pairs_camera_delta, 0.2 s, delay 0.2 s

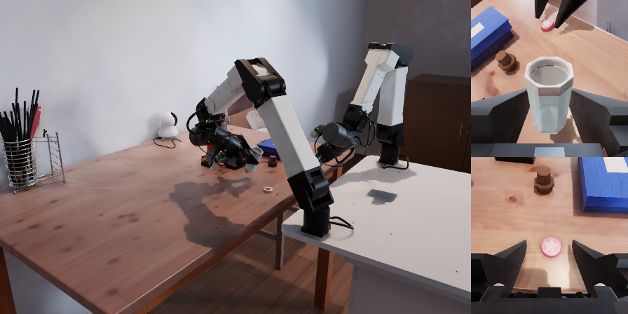R 241 33 1374, -64 49 59, 53 -27 80, 61. L 59 4 1291, 72 42 55, 25 59 -77, 37. Camera 502, 1 -94 -33

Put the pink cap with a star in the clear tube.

R: position x=+0 y=+13 z=+5 rotation rx=+0.1 ry=+0.0 rz=-0.2 grip=+1 | L: position x=+0 y=+0 z=+0 rotation rx=+0.0 ry=-0.1 rz=+0.0 grip=-37
